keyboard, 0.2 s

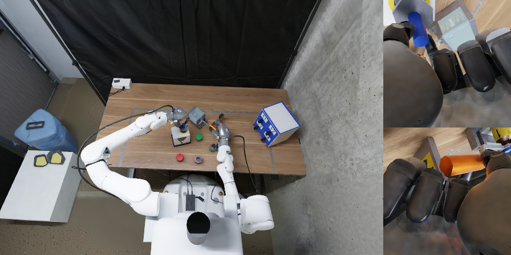R 153 1227 671, -52 68 51, -66 6 -75, 17, tips -54 -151 226, -52 -176 224, -27 -140 130, -8 -146 122, 9 -152 116. L -39 1126 619, 0 100 -2, 49 1 87, 15, tips -56 159 216, -57 184 216, -28 152 127, -8 157 118, 9 162 111. Camera 1314, 1 88 47, 100 -1 0

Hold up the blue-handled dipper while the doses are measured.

R> r1 x17 L> r18 q8 x15
